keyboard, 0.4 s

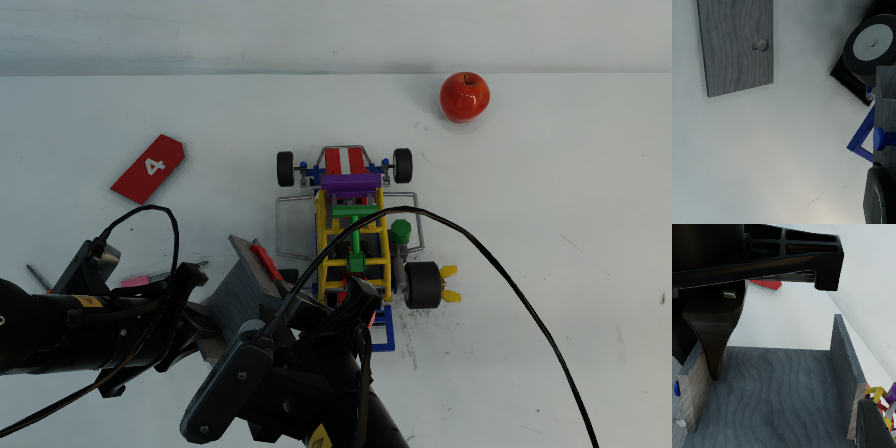R -46 425 187, -39 40 83, 55 -62 55, 22. L -130 517 200, 49 81 32, 61 -58 54, 5. Camera 684, 0 85 53, 100 0 0

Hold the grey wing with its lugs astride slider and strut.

R> x1 L> d10 r5 s3 q1 l2 x5
